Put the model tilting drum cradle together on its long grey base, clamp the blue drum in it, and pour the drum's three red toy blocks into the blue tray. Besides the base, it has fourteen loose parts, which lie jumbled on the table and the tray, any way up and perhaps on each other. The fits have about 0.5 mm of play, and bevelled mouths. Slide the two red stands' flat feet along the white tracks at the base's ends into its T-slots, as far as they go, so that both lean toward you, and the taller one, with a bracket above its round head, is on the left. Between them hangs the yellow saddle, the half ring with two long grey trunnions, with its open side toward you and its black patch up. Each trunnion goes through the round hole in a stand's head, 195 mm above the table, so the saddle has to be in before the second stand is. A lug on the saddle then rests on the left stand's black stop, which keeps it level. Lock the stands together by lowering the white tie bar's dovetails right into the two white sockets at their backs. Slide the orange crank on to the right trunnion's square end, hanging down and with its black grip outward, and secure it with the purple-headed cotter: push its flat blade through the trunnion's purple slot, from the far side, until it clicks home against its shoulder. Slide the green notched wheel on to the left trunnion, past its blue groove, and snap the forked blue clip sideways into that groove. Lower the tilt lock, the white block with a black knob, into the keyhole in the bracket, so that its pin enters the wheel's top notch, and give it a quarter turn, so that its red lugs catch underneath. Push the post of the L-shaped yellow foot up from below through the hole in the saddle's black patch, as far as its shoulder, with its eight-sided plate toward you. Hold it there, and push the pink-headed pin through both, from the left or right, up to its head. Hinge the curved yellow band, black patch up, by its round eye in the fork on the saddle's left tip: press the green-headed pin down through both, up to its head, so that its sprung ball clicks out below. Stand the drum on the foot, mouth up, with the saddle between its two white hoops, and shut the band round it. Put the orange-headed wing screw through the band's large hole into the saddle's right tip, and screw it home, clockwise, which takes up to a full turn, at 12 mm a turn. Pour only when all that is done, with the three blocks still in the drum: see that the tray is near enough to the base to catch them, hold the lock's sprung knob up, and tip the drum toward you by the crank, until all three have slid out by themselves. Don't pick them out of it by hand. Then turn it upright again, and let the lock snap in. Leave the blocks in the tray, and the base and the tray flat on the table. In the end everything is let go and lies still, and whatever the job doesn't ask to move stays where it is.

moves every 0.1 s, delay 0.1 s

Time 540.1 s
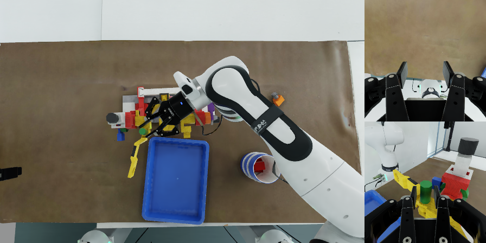C583 R471652260418523447445495583034e590606200 L381638231499600500599501510059e372583113

L499497500
L499497500
L500497500
L500498500
hold
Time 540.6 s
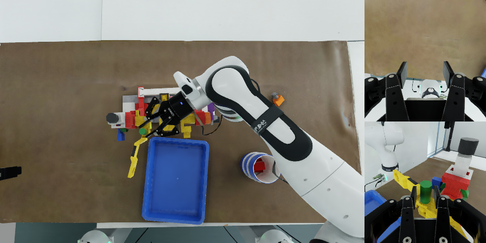C583 R471652260418523447445495583034e590606200 L381637232499600500599501510059e372583113

hold
R505498503
R510496506
R517494510
R523492513
R535487512501499497500
